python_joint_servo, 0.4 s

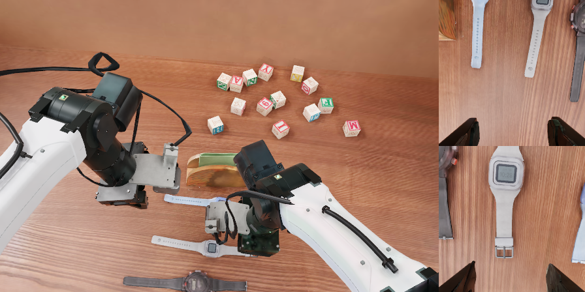R joints 30 97 65 -52 -10 -62, 259 -64 88, -1 19 -98, 100 5 0, 48. L joints -15 95 83 -74 14 71, 289 133 180, 0 -25 -97, -100 -6 1, 44. Camera 40 -17 805, 50 3 -87, 10 -99 2
right.servo_j([0.527, 1.694, 1.135, -0.910, -0.167, -1.089])
right.gripper.move(0.048)
left.servo_j([-0.260, 1.665, 1.448, -1.298, 0.238, 1.246])
left.gripper.move(0.044)

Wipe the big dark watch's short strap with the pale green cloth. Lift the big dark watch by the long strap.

right.servo_j([0.421, 1.885, 1.464, -1.047, -0.308, -1.213])
left.servo_j([-0.380, 1.533, 1.168, -1.169, 0.138, 1.136])
left.gripper.move(0.043)
